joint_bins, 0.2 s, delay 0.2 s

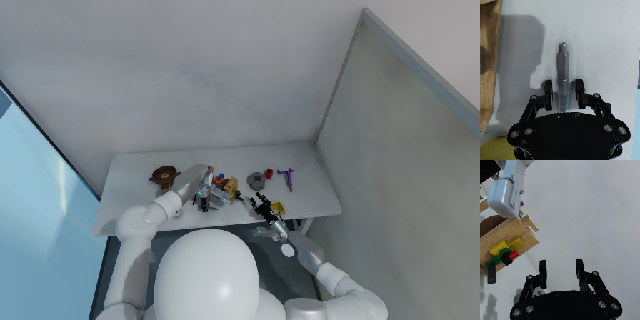R joints 26 51 -60 -87 -15 -20 -36, 521 -151 144, 78 57 25, 11 -52 85, 38. L joints -87 3 117 -39 -26 20 -70, 551 85 18, 0 0 -100, -98 19 0, 27. Camera -57 -51 1142, 63 -3 -78, -3 -100 1

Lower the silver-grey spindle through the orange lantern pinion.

128 128 128 128 128 128 128 134 126 127 134 129 122 126 129 0
